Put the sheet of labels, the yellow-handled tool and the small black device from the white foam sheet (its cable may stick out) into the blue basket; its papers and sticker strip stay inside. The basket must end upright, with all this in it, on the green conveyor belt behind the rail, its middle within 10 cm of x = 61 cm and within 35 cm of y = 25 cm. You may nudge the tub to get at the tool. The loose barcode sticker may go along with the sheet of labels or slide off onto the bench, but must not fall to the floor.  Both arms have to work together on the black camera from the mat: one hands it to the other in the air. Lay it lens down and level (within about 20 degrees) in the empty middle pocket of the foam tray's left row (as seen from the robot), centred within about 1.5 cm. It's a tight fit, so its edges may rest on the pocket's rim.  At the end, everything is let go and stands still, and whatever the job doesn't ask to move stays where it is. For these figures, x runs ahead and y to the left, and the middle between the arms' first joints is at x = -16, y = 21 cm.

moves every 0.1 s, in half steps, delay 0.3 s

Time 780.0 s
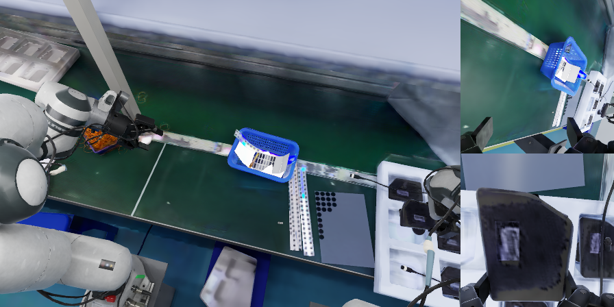C561 R659736317496600501520500598083e597600244 L439716378575566495566427517089e405599287

R502518502 L480504502497496505500
R502524502 L476504503497496505500
R503520503 L482504502497496503500
R501514504 L486504501
R501514504 L486504501497498503500
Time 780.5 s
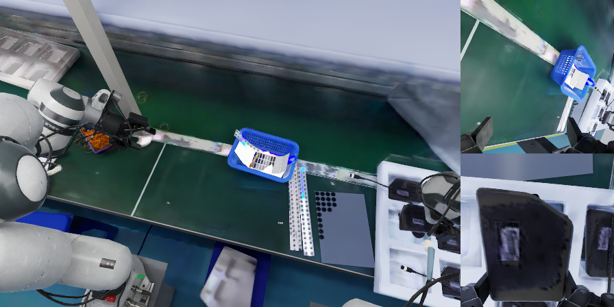C561 R661742316500600500519500598083e599601248 L432717379572570496568431523089e405599288

R501516504 L484504501497498505500
R501516504 L484502503497496505500
R501510504 L490502502
R500504502 L496500499
hold
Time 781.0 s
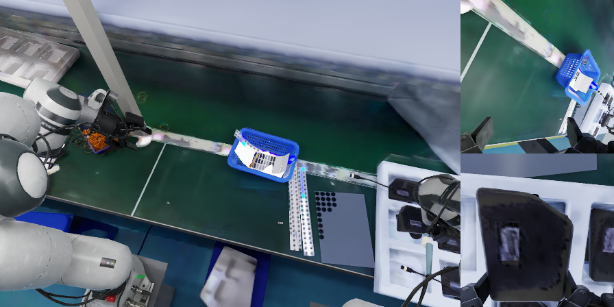C561 R661746316500600500519500598083e601602251 L428718380570571497569433527089e405599288

hold
R501506504
R499512504
R499516504
R499516504
R501514504
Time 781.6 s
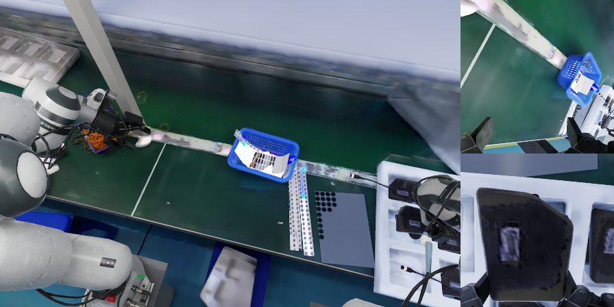C561 R661747316500600500519500598083e601602252 L428718380570572497570434528089e405599288

R500514502
R501514504
R499514504
R499514504
R500514502
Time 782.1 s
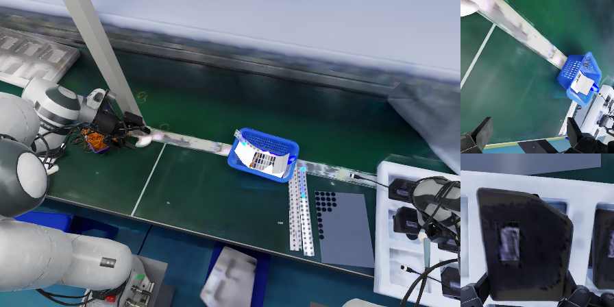C561 R661751317500600500519500598083e603603255 L427718380569572497570434528089e405599288

R502514502
R500514502
R500514502
R500516502
R502514502
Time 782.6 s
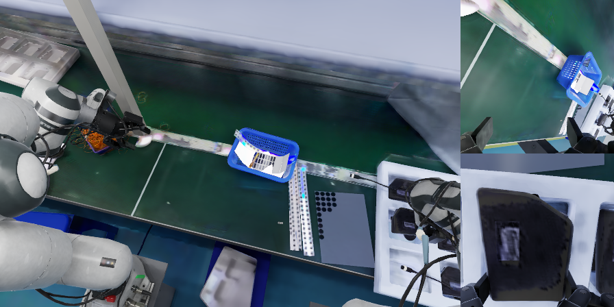C561 R661754317500600500519500598083e604604258 L428718380569572497570434528089e405599288

R502514502
R503512503
R501512504
R501512504
R500512502
